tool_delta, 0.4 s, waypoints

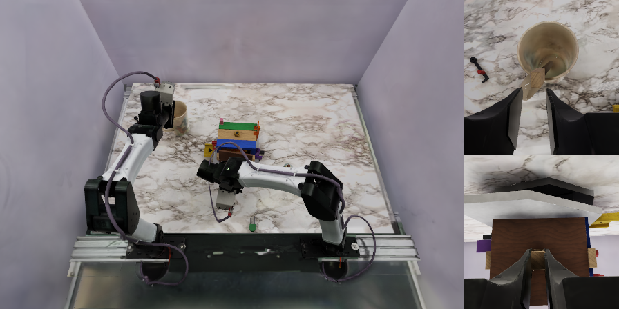R 14 856 432, 7 87 49, -99 -1 16, 14. L -240 763 604, 3 50 86, 98 14 -11, 27. Camera 951, 1 87 50, 100 -1 0

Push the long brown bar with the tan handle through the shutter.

R494499502499499496486 L500500500500500500501
